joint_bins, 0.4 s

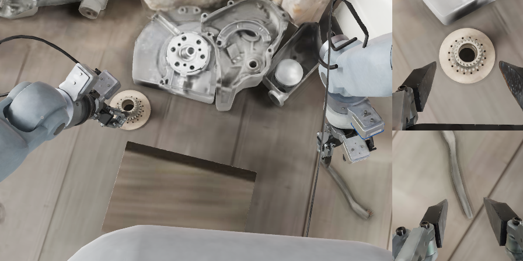R joints 21 84 -141 63 -38 42 5, 369 -261 69, -33 -15 -93, -44 90 1, 41. L joints 43 -40 25 -86 -43 35 6, 455 222 88, 37 -27 -89, -61 -79 -1, 70. Camera 90 20 1186, 28 2 -96, 8 -100 0

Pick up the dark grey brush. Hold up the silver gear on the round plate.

126 128 134 134 98 121 127 100 111 126 149 137 121 127 129 172
